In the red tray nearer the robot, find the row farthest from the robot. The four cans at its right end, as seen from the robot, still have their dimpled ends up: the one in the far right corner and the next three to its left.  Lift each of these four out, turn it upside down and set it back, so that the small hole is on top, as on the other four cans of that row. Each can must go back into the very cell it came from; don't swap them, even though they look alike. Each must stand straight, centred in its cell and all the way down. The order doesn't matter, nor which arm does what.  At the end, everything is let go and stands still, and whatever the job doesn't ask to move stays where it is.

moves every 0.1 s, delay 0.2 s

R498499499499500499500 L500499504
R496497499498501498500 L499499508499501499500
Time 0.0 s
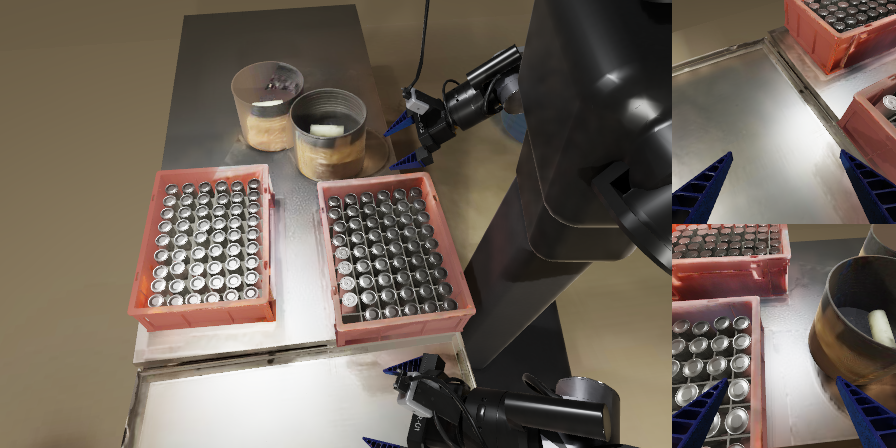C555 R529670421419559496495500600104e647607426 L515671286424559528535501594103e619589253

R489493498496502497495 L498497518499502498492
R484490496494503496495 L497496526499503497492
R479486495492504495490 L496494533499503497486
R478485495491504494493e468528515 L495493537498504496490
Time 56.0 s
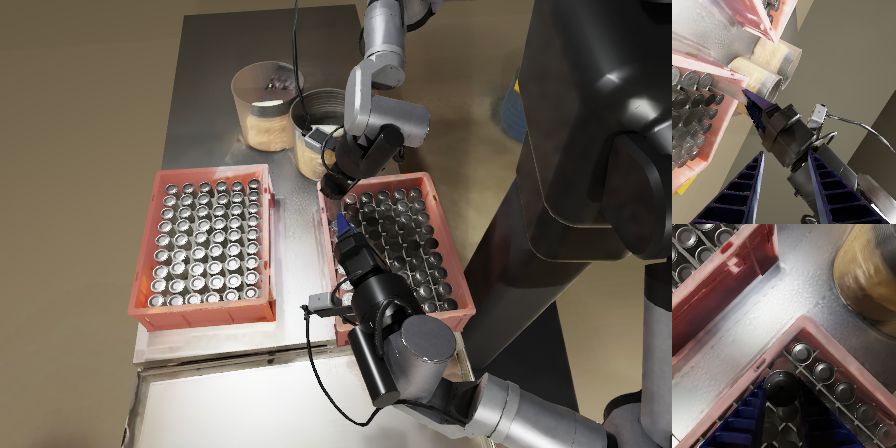C555 R498676393466591526561500579029e529588437 L504646356467525591450413506044e584621262

R502522500
R502523500
R502521501
R502517500
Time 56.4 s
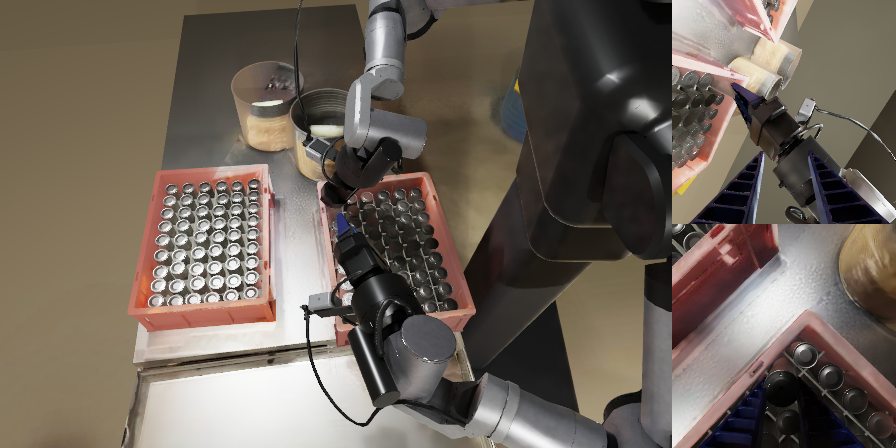C555 R498684393466591526561500579029e530591435 L504646356467525591450413506044e584621262

R502514500
R502511500
R501509500
R501508500
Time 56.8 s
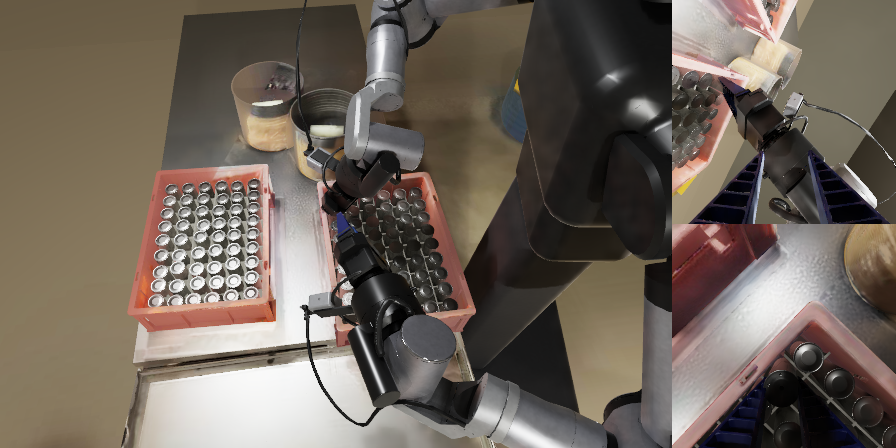C555 R498689393467591526561500579029e531594434 L504646356467525591450413506044e584621262

R502507500
R502507500
R501507499e504508500
R501506500e504508500
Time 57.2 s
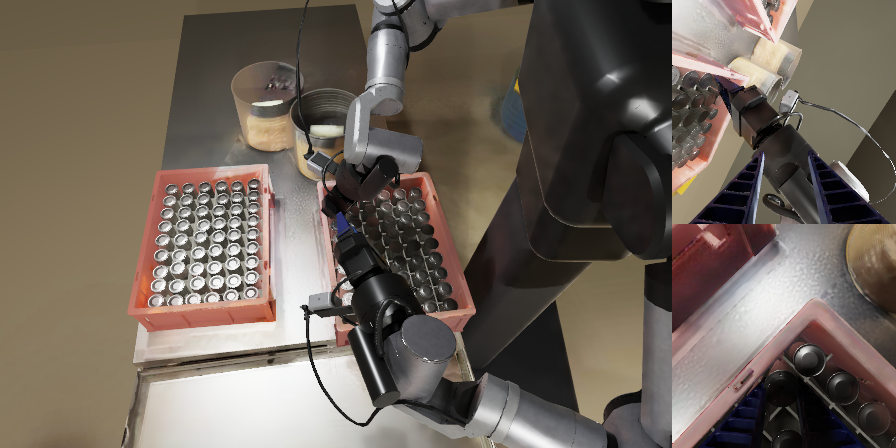C555 R498692393466591526561500579029e532596434 L504646356467525591450413506044e584621262

R502503500
hold
hold
hold
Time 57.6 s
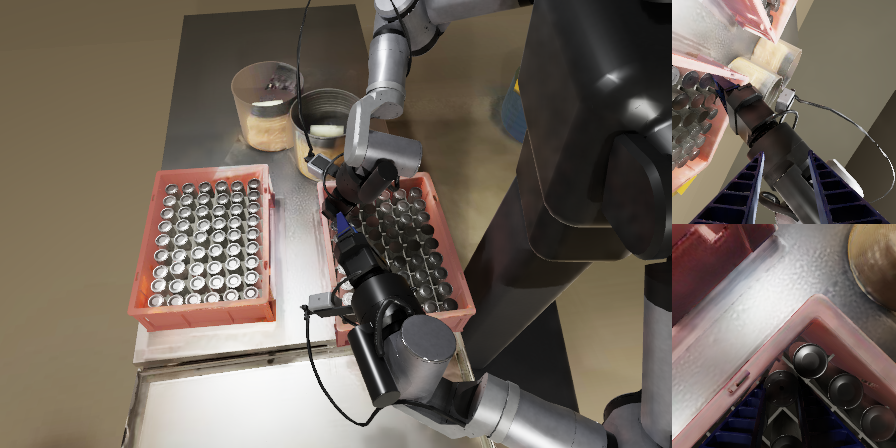C555 R499693393467591526561500579029e532598433 L504646356467525591450413506044e584621262

R501501499500501500514
R500500499500500500507
R500500499500500500505
hold
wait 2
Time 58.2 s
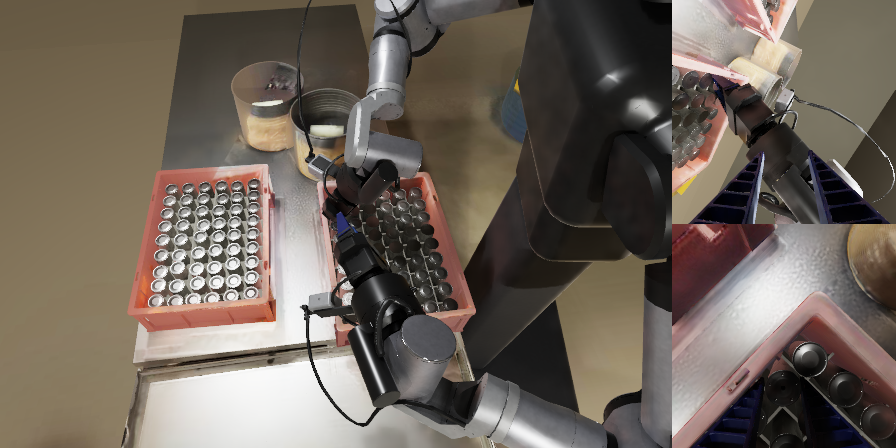C555 R499693393467591526561500579035e532598433 L504646356467525591450413506044e584621262

R500497499
R501495498
R504489496
R506484496
R506483497500500501509
R505483500500501501509
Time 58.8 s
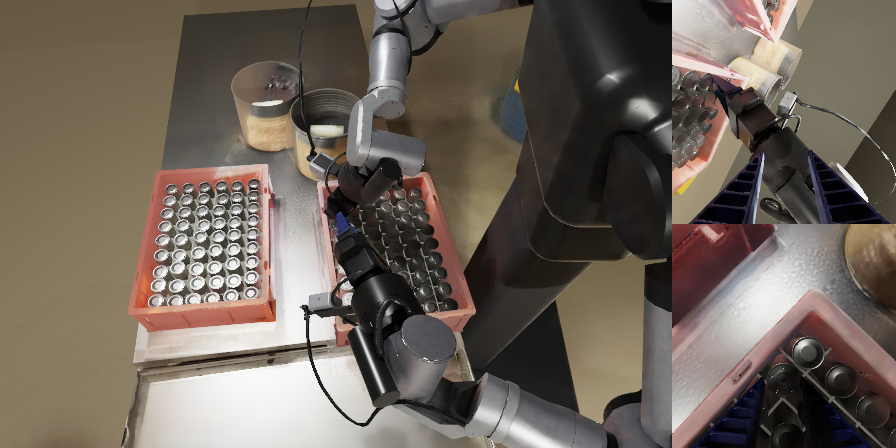C555 R501689392467591526561500579037e532596434 L504646356467525591450413506044e584621262

R504488508502503503506
R501492515504505505500
R501501517504504504500
R500506516503503502500
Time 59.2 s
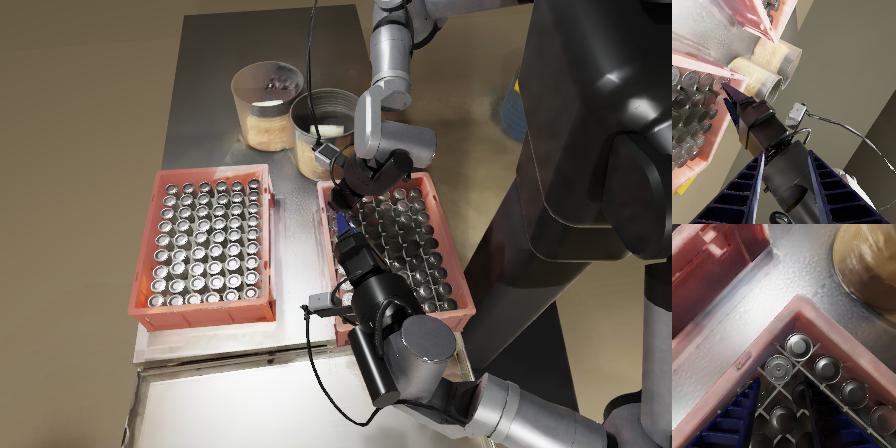C555 R501684395463588531565501576044e531595435 L504646356467525591450413506044e584621262

R498511512
R495513509
R496514507
R498512505
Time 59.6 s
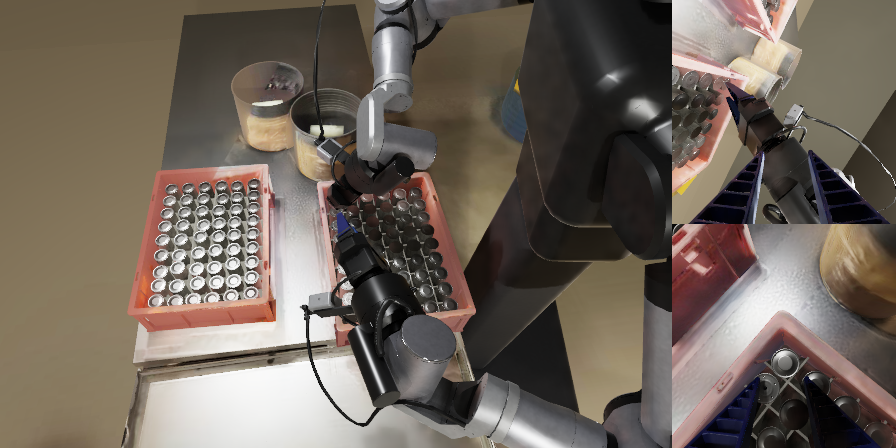C555 R500687399463587533567500574044e532596435 L504646356467525591450413506044e584621262

R498510504
R499506502
R500505502500500500490
R500506502500499500490
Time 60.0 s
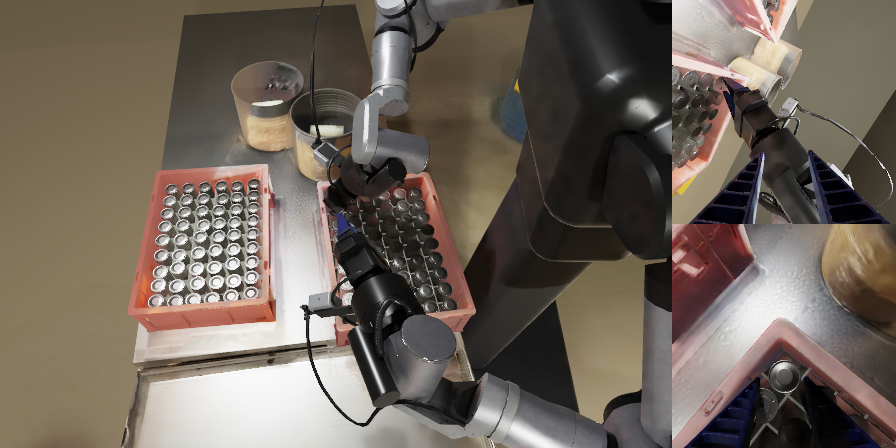C555 R499691401463587533567500574044e533598436 L504646356467525591450413506044e584621262

R500507503501500500493
R499506503
R499506502
R500505503
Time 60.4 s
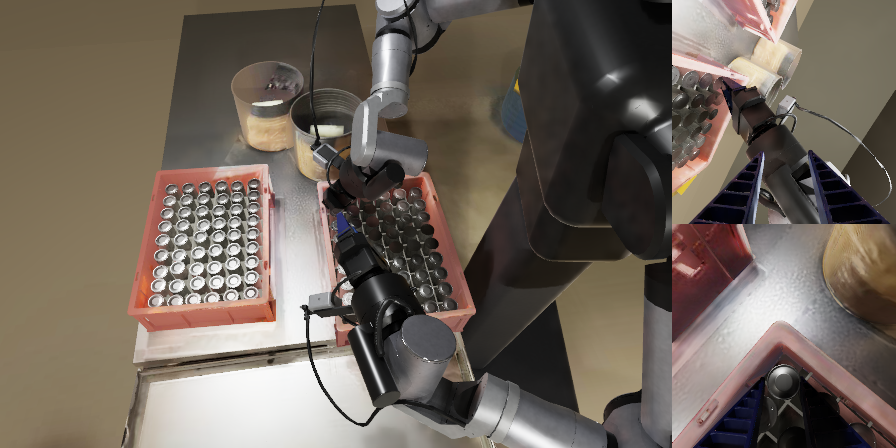C555 R498693401462586534567500574034e533598435 L504646356467525591450413506044e584621262

R501503502
hold
hold
hold
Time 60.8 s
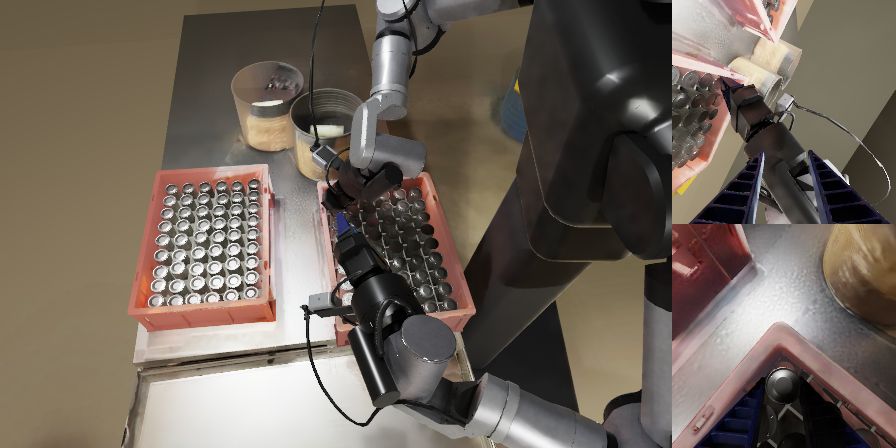C555 R498694402463586534567500574034e533599435 L504646356467525591450413506044e584621262

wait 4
R500500500500500499466
R500500500500500499466
R500500500499500500471
R500500500499500500471
R500500499500500500471
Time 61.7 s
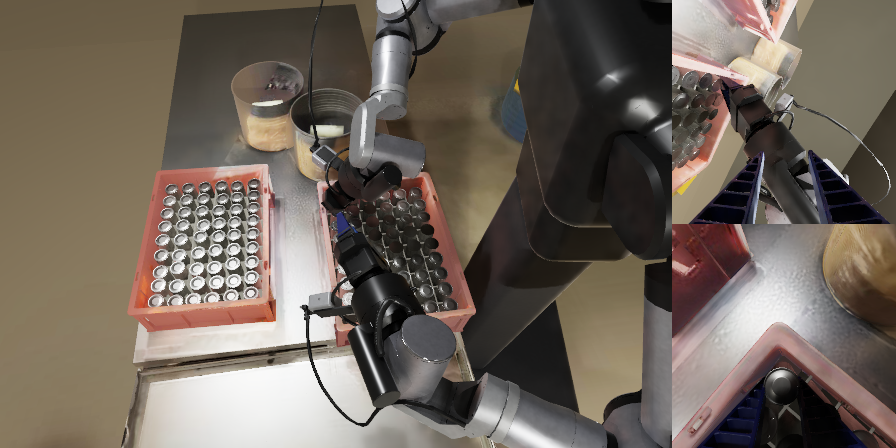C555 R498694402463587533567500574030e533599435 L504646356467525591450413506044e584621262

R501491499
R501481499
R498470498
R497465497
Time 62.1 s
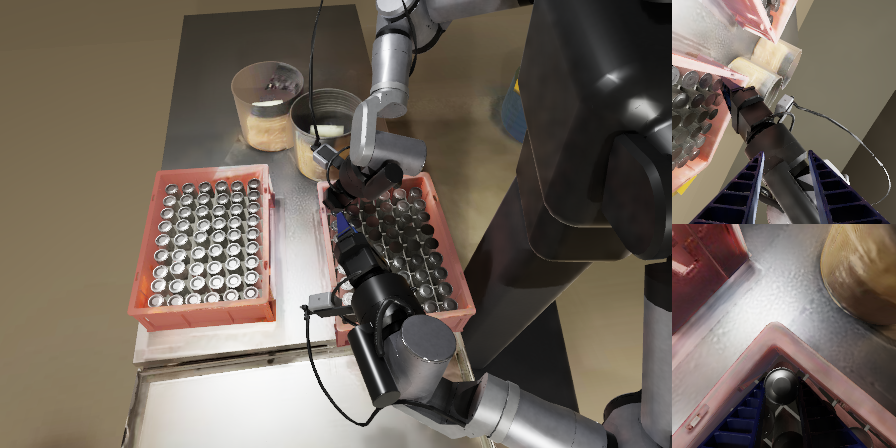C555 R499691402463587534567499574030e533597437 L504646356467525591450413506044e584621262

R497462497
R498461498
R498473498
R498473497498500501490
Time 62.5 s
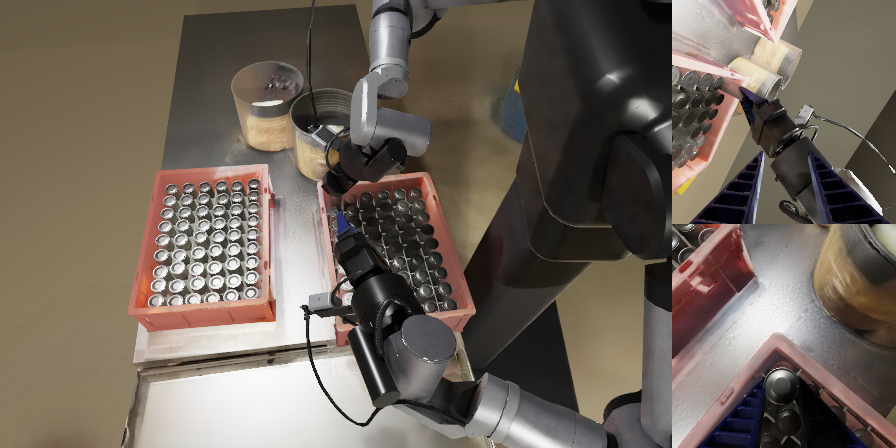C555 R498677402464587534567499574030e531590440 L504646356467525591450413506044e584621262

R499467498497501500490
R496466498492502500490
R498472497489503499490
R499479498485505498490
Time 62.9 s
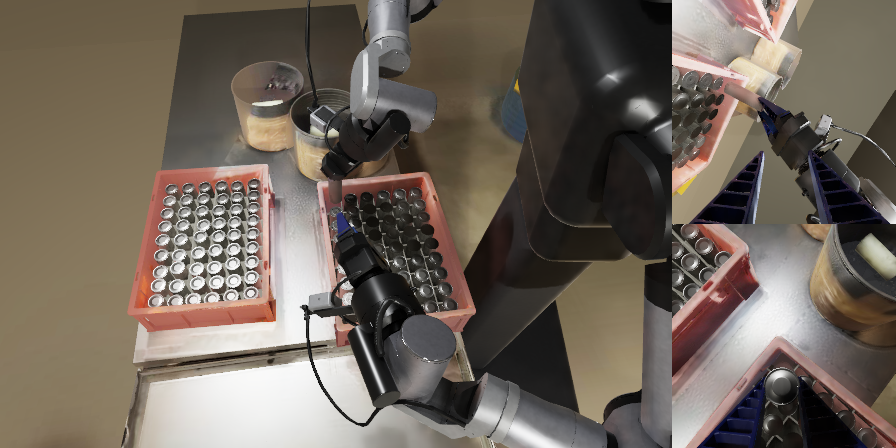C555 R498666402465589530568503573030e531584445 L504646356467525591450413506044e584621262

R500484496482505497490e516484531
R500487499482506496490e519487532 L500500501
R501487498482506497490 L500500502
R501488498482506497490 L500500504
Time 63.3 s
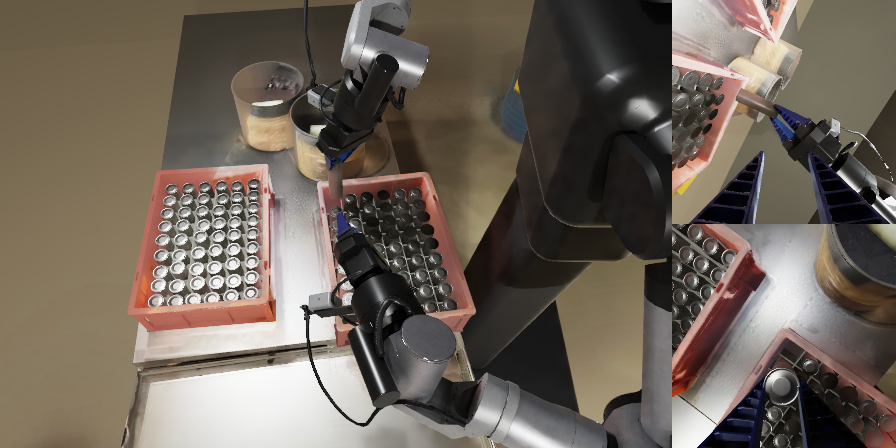C555 R499659401471595511574515566030e537578457 L504646356467525591450413506044e584621262

R502489498482506497490 L500500505
R501490497482506497490 L500500505
R502491497482506497490 L500500506
R502491497482507496490 L500500507
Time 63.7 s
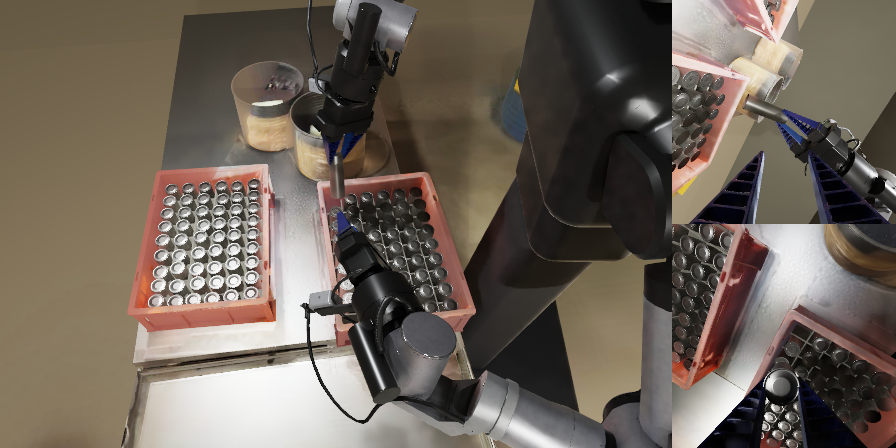C555 R500655400476596488580527554030e547575467 L504647357467526591450413506044e583621262

R503492498482507496490 L501500508
R502493497482506497490 L501500508
R503494497482506497490 L501500509
R503495496482507496490 L500500509
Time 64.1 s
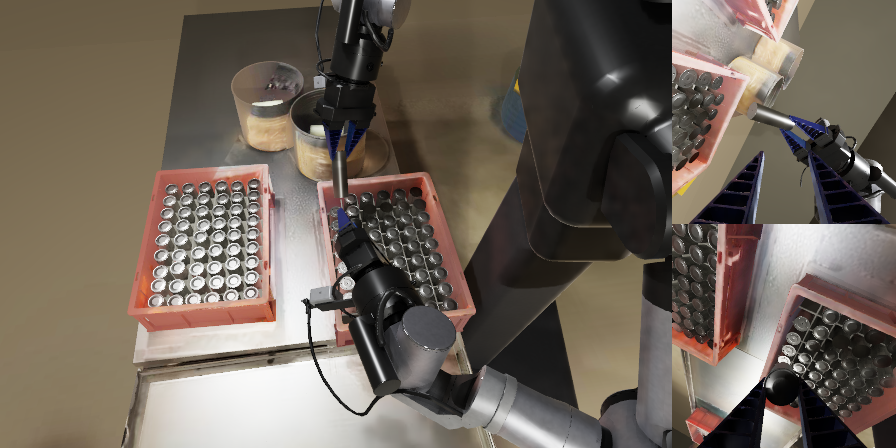C555 R501652399479591464585535538030e557574475 L504647359467526591450413506044e583622263

R503496495483507496490 L501500509
R503496494483507497490 L501500508
R504496494482507497490e521516506 L501500508
R505497493482507496490e520520504 L500499507
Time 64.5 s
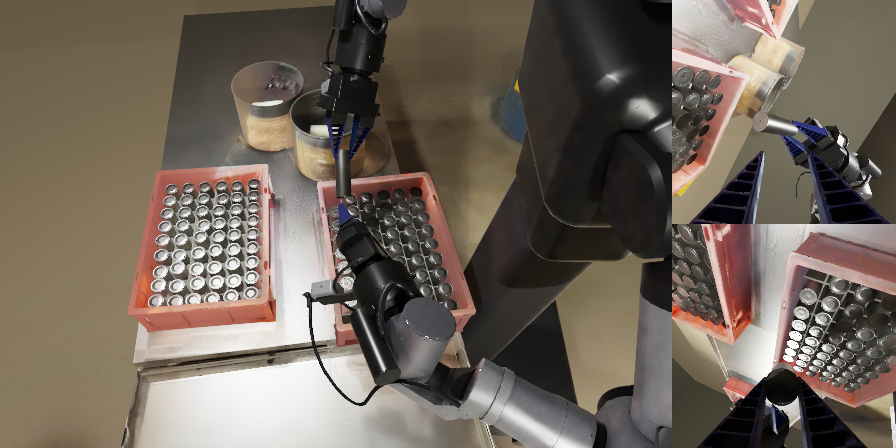C555 R504650396479578441590538519030e566578479 L505648363467526591450413506044e582623264

R505497491482507496490 L500499507
R504497491483506496490 L500499506
R504498492485505496490 L500499505
R503498493489504498490 L500499504
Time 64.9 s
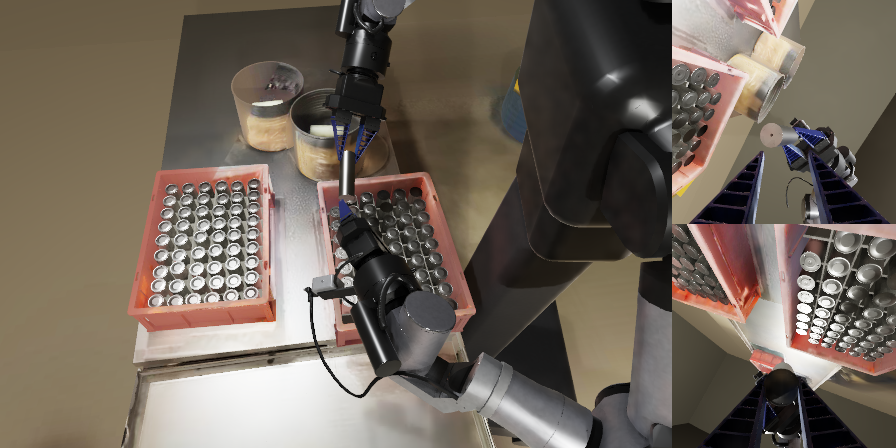C555 R506649392478565427593536504030e572583480 L505648365467526591450413506044e582623265

R503498494492503498490 L500499503
R501497495493503499490 L500499503
R501498495493502499490 L500499502
R501498495493502499490 L500499502
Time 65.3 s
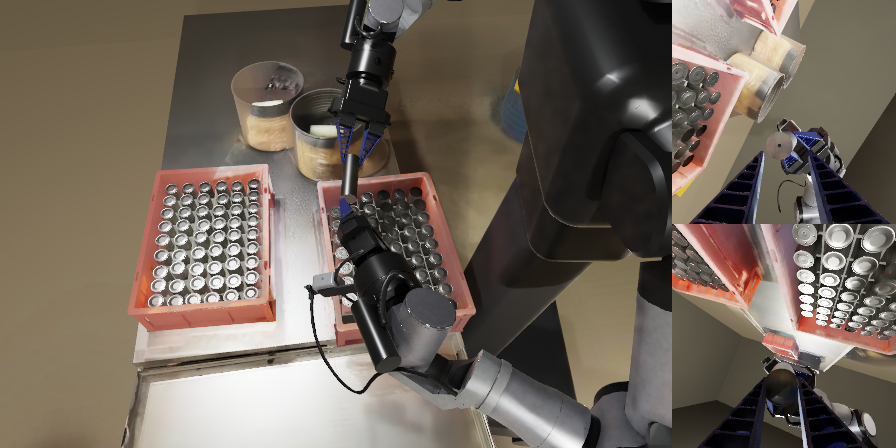C555 R507649390476555420594533495030e577589479 L505648365467526591450413506044e582624266

R501498497496501499490 L500499502
R501498497496501499490 L500499502
R501497496495501499490 L500499502
R501499497497501499490 L499499502
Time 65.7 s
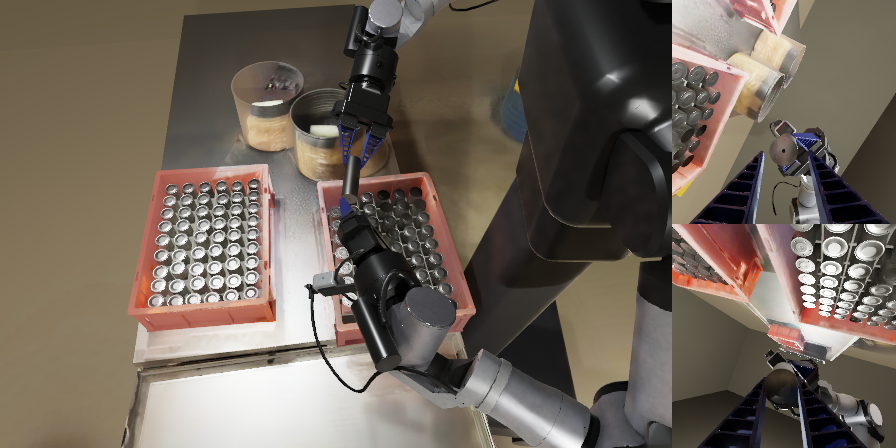C555 R508649388475549417594531490030e579593478 L505648366467526591450413506044e582624266

R499499499 L499499502
R499498499
R499498499
R499498499
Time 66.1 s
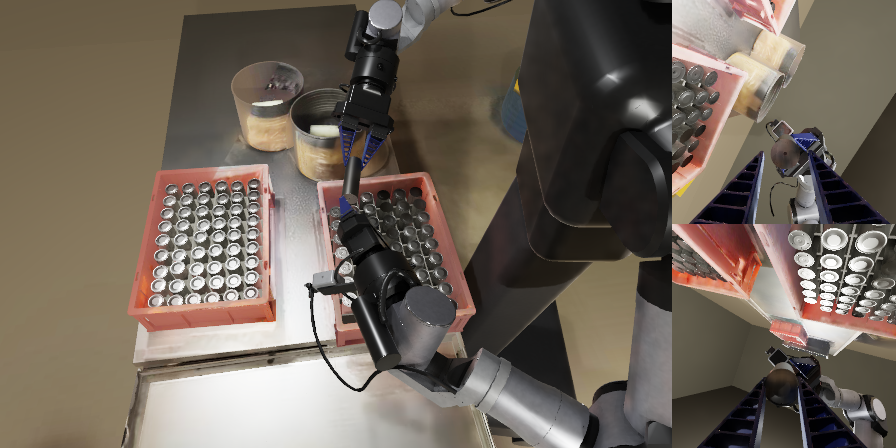C555 R508648388475548416595530489030e579594478 L505648366467525591450413506044e581624266

R499498499
R499498499
R499498499
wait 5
L501500504
L502501508
L502500511
L502499511
L502498510
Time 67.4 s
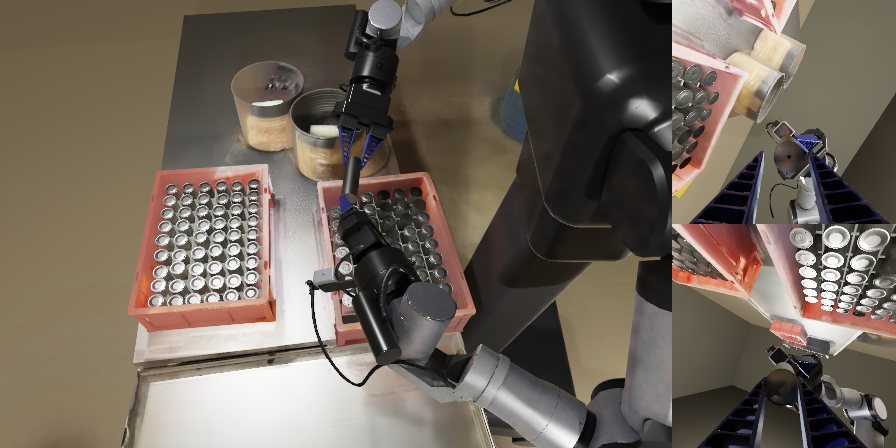C555 R508648388475548416595531489030e579594478 L505649369467526591450414506044e581625267

L502498509
L501498507
L501499505
L501499502501501500460
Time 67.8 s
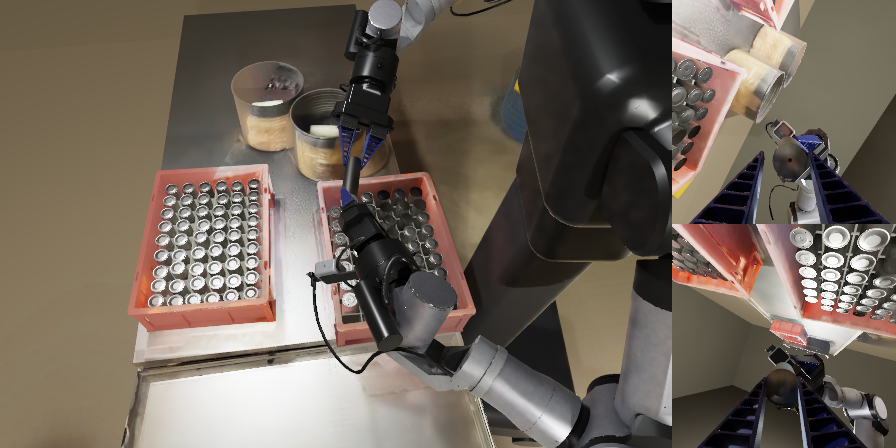C555 R508648388475548416595531489030e579594478 L506649372467525591450413506044e580626268

L501499501501501500460
L500500500500500500469
L500501499499500500471
L500501499500500500471
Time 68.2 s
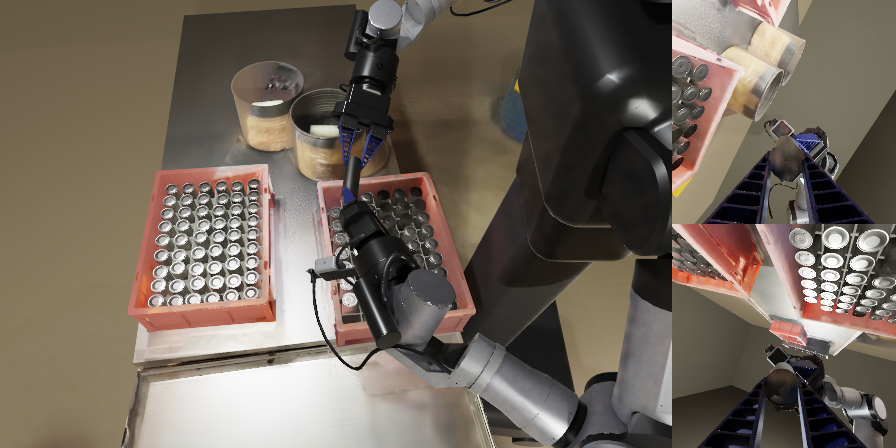C555 R508648388475548416595531489030e579594478 L506648373467524591450413505030e580626269

L501500500500500500471
R500500500500500500516 L501501499
R500500500500500500516 L501501499
R501500500500500500513
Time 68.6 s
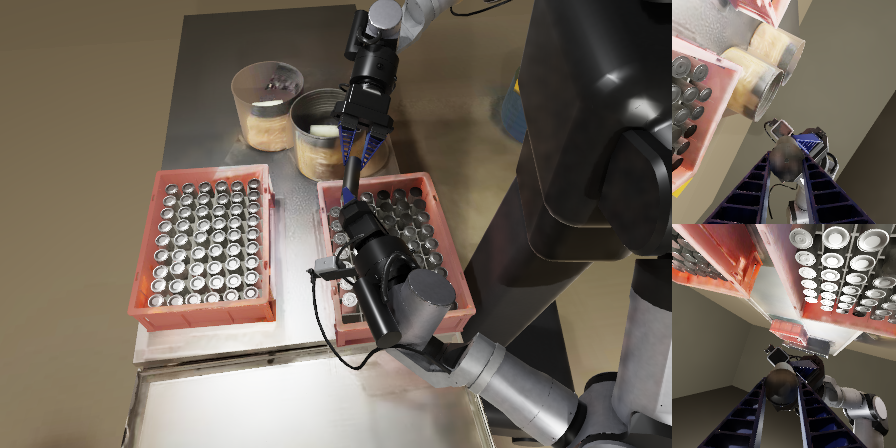C555 R508648388475548416595531489030e579594478 L506648373467525591450413505030e580626269

hold
hold
hold
hold
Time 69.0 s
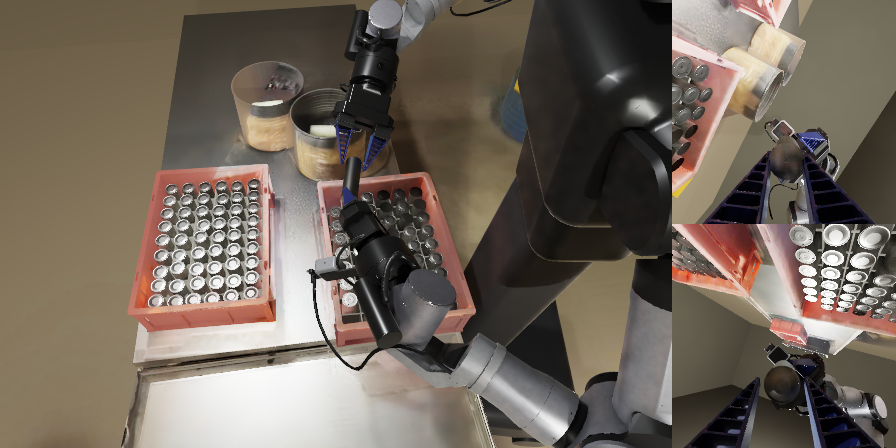C555 R508648388475548416595531489044e579594478 L506648373467525591450413506030e580626269

R500501502 L500500499
R500501504 L500500498
R501501507 L499500495
R501501510 L498500492
R501501513 L496501493497502502490
R502501515 L494502495494503504490
R502501515 L491501499491505508490
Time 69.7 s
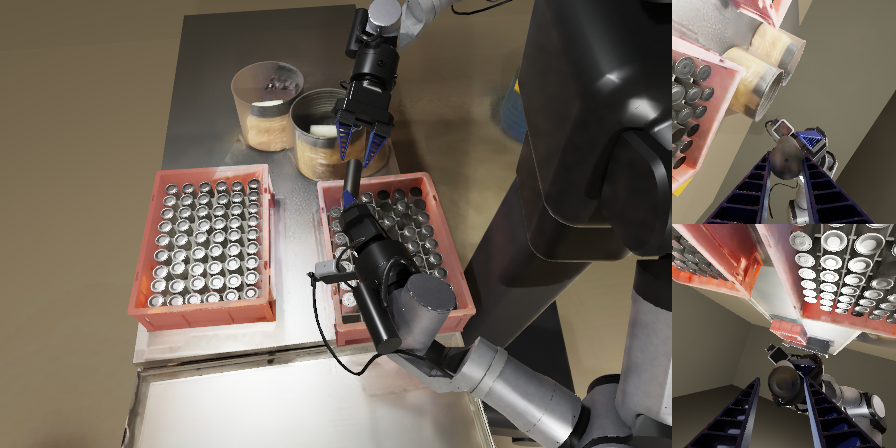C555 R508648391475548416594531489044e581593478 L506649371468526591451413507030e579625268

R501500514 L491501503490507509490
R501499513 L492500508488509510490
R502499513 L492501509487509511490
R502499513 L492500510487509511490
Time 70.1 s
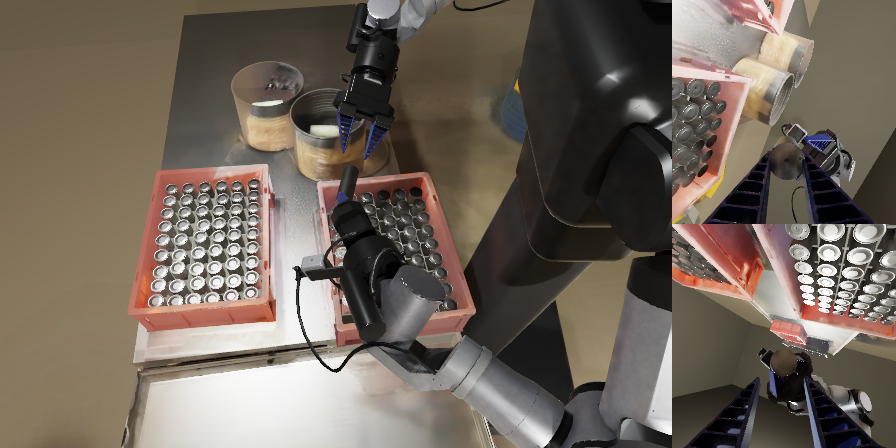C555 R509647396475548416594531489044e582592479 L502650371473536589462411525030e570623266

R501499512 L493501511487509511490
R501499512 L493500511487510511490
R502499512 L494501512487510511490
R502499513 L494502512487509511490
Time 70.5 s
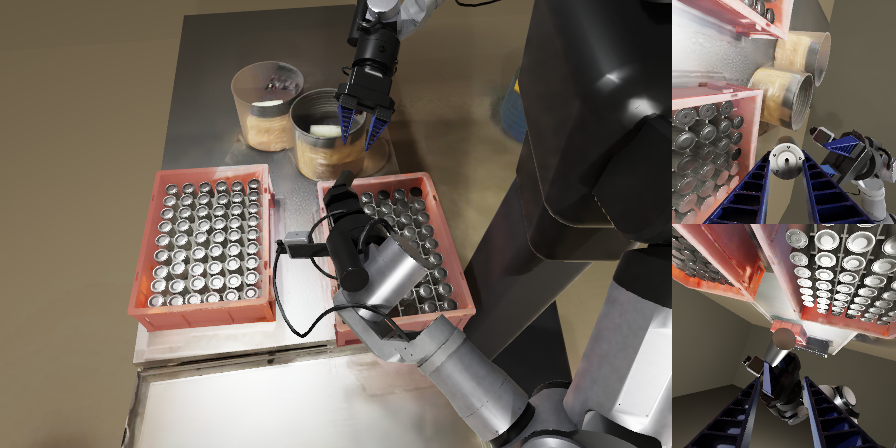C555 R509646402475548416594531489044e584590480 L499651375478551583484414548030e557620268

R501499513 L496502513487509510490
R501499513 L496501515487509510490
R501499512 L496502515487509511490
R502499512 L497503516488509511490
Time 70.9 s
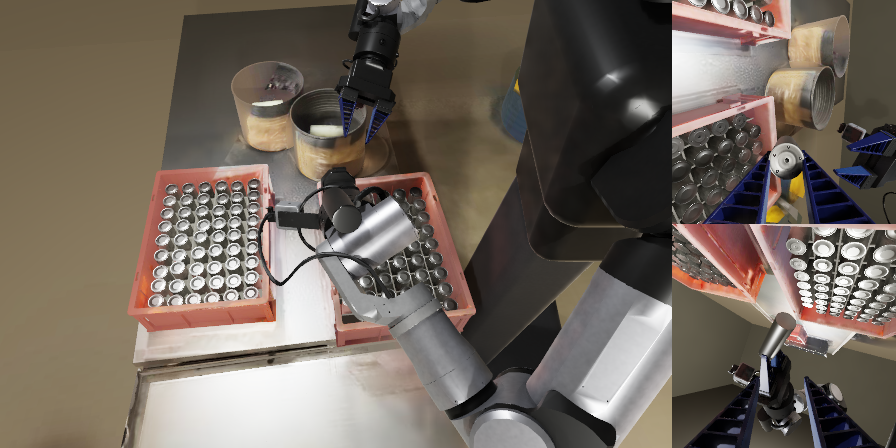C555 R510646406475548416594531489044e585589481 L497652379480562576500422563030e547618272

R502499512 L498504516488509510490
R502499513 L499504516487509510490
R501498513 L499504516487509511490
R501499513 L500505517487509511490
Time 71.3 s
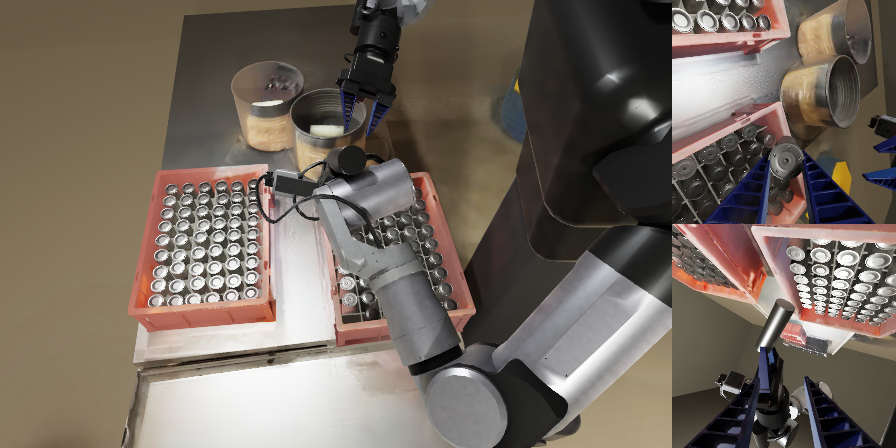C555 R511645410475548416594531489044e586588481 L496655385479572566520437575030e537615281

R501499512 L500507517487509510490
R502499512 L501507517487509510490
R502498512 L501507516487509511490
R502499513 L502508517487510511490
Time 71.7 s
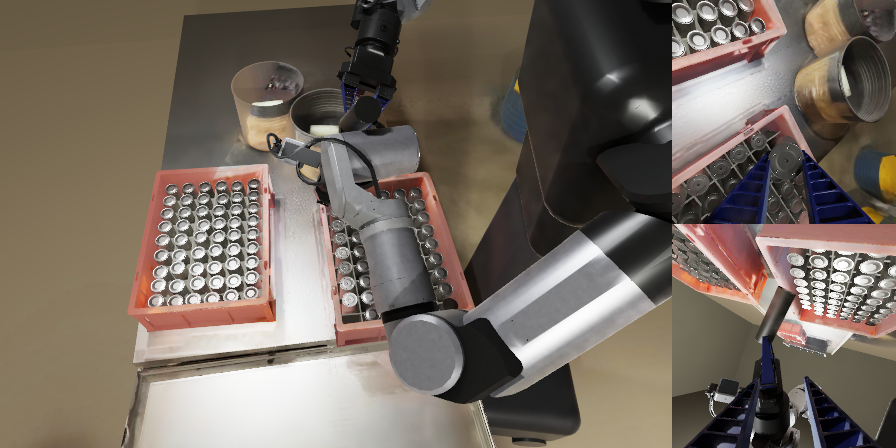C555 R511644415475548416594531489044e587586482 L496657391475580554538457582030e529612292

R501499513 L502509517487510511490
R501499510 L502509515488508510490
R501499508 L502508513489507508490
R501500506 L502507510491506507490
